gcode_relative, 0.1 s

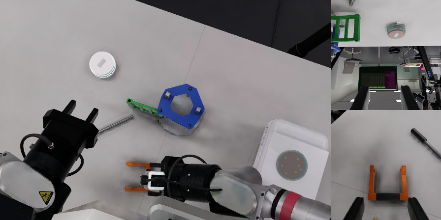R 136 37 49, -21 72 -66, 96 28 0, 60. L 232 240 204, 83 -2 -56, 2 100 -1, 42. Camera 165 19 1067, 15 5 -99, 33 -94 0

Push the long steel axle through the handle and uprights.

T1 G91 G1 X0.0 Y0.0 Z0.0 A0.0 B0.0 C0.0 S88.0
T2 G91 G1 X0.0 Y0.0 Z0.0 A0.0 B0.0 C0.0 S42.2
